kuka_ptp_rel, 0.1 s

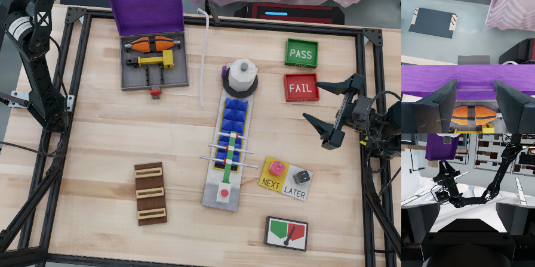R joints 0 1 0 4 19 -5, 56 -224 193, 32 95 3, -94 32 -8, 80. L joints 49 109 106 -70 -20 -47, 353 226 205, 43 7 -90, 16 -99 0, 40. Camera -258 27 964, 26 2 -97, 8 -100 0

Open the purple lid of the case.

L: PTP_REL {A1 0.20, A2 0.21, A3 0.12, A4 0.13, A5 0.21, A6 0.19}
L: GRIP(33.8)
